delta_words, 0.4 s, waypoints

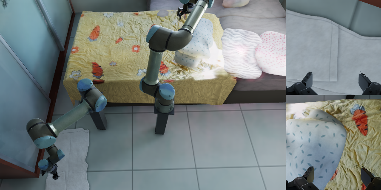R 342 1083 1372, 0 100 0, -100 0 -4, 88. L -766 1929 364, 0 100 1, -31 -1 95, 87. Camera 2011, 0 85 52, 100 0 0

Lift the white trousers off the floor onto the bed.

R right 0 tipaway 0 L down 42 cw 1
